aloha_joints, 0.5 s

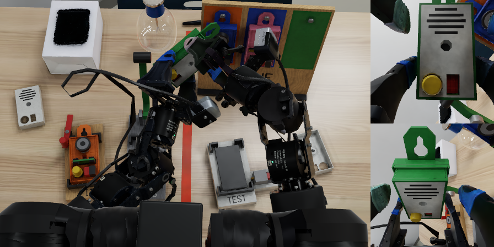R joints 13 10 -8 102 71 -24 -46, 382 -24 267, 71 62 -33, 0 -47 -88, 80. L joints -10 -13 46 88 53 25 23, 375 12 251, 97 -22 12, 1 -47 -88, 60. Camera -99 -8 1012, 42 1 -91, 2 -100 0
[-0.175, -0.223, 0.803, 1.531, 0.929, 0.431, 0.410, 0.66, 0.230, 0.169, -0.144, 1.772, 1.236, -0.421, -0.802, 0.87]

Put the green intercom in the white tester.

[-0.175, -0.223, 0.803, 1.531, 0.929, 0.432, 0.410, 0.21, 0.268, 0.143, -0.167, 1.714, 1.222, -0.409, -0.782, 0.43]
